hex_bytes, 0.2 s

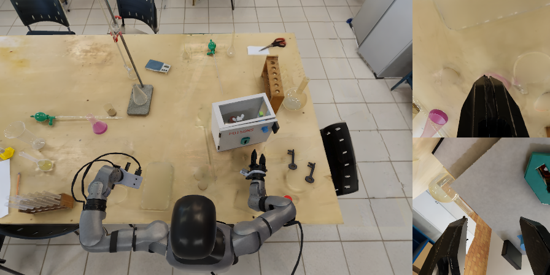R 231 920 372, 15 5 99, -75 -64 15, 48. L -337 872 254, 2 97 26, -32 25 -91, 0. Camera 1024, -1 90 44, 100 1 0

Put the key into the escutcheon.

79672980993C793ACE65B800800800800800800FFF
